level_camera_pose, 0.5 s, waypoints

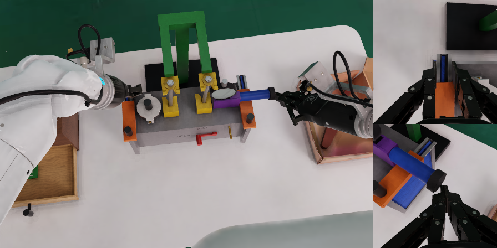R 222 793 357, -49 71 51, 72 -1 69, 0. L -146 807 371, 7 92 39, 99 -13 11, 23. Camera 980, 0 94 34, 100 0 0
R556698339451571551572499569000 L463702343507592539599487511023

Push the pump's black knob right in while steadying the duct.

R564698340449570550571502571000 L465702343508592539599487511000
